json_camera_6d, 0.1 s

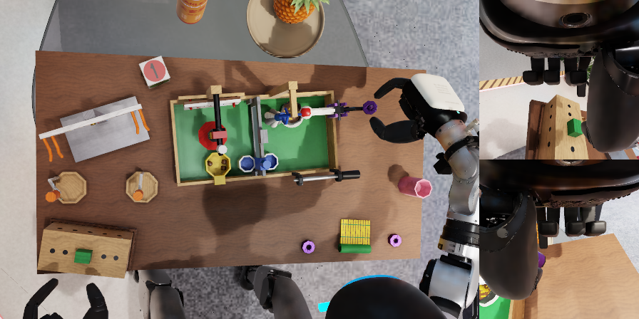R 275 -103 828, -43 -7 90, -17 99 -1, 38, tips -30 -71 206, -29 -125 216, -11 -72 124, 12 -75 124, 33 -86 130. L -277 211 681, -1 -73 68, -97 -16 -18, 46, tips 3 72 202, 4 135 209, 10 76 122, 32 81 120, 54 87 122. Camera 1016, 18 4 -98
{"right": {"position": [0.275, -0.103, 0.828], "rotation": [0.888, 0.157, 0.432, -0.171, 0.985, -0.006], "gripper": 0.038, "thumb": [-0.030, -0.071, 0.206], "index": [-0.029, -0.125, 0.216], "middle": [-0.011, -0.072, 0.124], "ring": [0.012, -0.075, 0.124], "little": [0.033, -0.086, 0.130]}, "left": {"position": [-0.277, 0.211, 0.681], "rotation": [-0.245, 0.665, 0.705, -0.969, -0.163, -0.183], "gripper": 0.046, "thumb": [0.003, 0.072, 0.202], "index": [0.004, 0.135, 0.209], "middle": [0.010, 0.076, 0.122], "ring": [0.032, 0.081, 0.120], "little": [0.054, 0.087, 0.122]}}

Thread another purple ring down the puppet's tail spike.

{"right": {"position": [0.281, -0.103, 0.819], "rotation": [0.885, 0.163, 0.436, -0.178, 0.984, -0.005], "gripper": 0.046, "thumb": [-0.030, -0.071, 0.206], "index": [-0.029, -0.125, 0.216], "middle": [-0.011, -0.072, 0.124], "ring": [0.012, -0.075, 0.124], "little": [0.033, -0.086, 0.130]}, "left": {"position": [-0.277, 0.211, 0.681], "rotation": [-0.246, 0.665, 0.705, -0.969, -0.164, -0.184], "gripper": 0.052, "thumb": [0.003, 0.072, 0.201], "index": [0.004, 0.135, 0.209], "middle": [0.010, 0.076, 0.122], "ring": [0.032, 0.081, 0.120], "little": [0.054, 0.087, 0.122]}}
